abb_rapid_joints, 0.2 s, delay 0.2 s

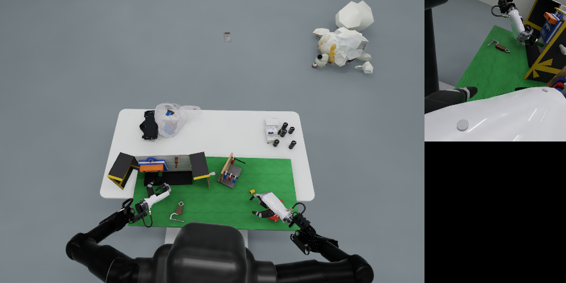R joints 21 -72 12 100 -70 -28 33, 290 -210 176, -9 94 -33, 93 20 30, 50, tips -57 106 188, -62 177 204, -63 120 151, -83 124 141, -103 129 132. L joints -25 43 -17 -76 -123 6 22, 416 272 80, 89 24 -39, 2 -86 -51, 46, tips 35 107 188, 38 187 198, 43 126 147, 64 131 139, 85 135 132. Camera 34 -18 1286, 47 1 -88, 4 -100 1
T_ROB_R: MoveAbsJ [21.4,-72.2,12.2,100.4,-70.1,-28.0,33.5], vmax, fine, tool0;
T_ROB_R: g_MoveTo 49.8;
T_ROB_R: Set_thumb [-56.6,105.8,187.7];
T_ROB_R: Set_index [-61.6,176.8,203.6];
T_ROB_R: Set_middle [-63.1,119.7,150.6];
T_ROB_R: Set_ring [-83.2,124.5,140.8];
T_ROB_R: Set_little [-103.4,129.3,131.8];
T_ROB_L: MoveAbsJ [-25.3,42.7,-16.5,-76.0,-123.1,6.3,21.7], vmax, fine, tool0;
T_ROB_L: g_MoveTo 45.6;
T_ROB_L: Set_thumb [35.3,106.6,187.9];
T_ROB_L: Set_index [37.8,186.5,197.9];
T_ROB_L: Set_middle [43.0,126.4,146.6];
T_ROB_L: Set_ring [64.4,131.3,139.4];
T_ROB_L: Set_little [85.4,134.8,132.2];

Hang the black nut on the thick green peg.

T_ROB_R: g_MoveTo 56.0;
T_ROB_R: Set_thumb [-56.6,106.0,187.6];
T_ROB_R: Set_index [-61.6,176.7,203.6];
T_ROB_L: MoveAbsJ [-27.0,41.2,-16.8,-72.8,-123.4,8.2,22.2], vmax, fine, tool0;
T_ROB_L: g_MoveTo 0.0;
T_ROB_L: Set_thumb [35.3,106.5,187.9];
T_ROB_L: Set_middle [42.9,126.4,146.4];
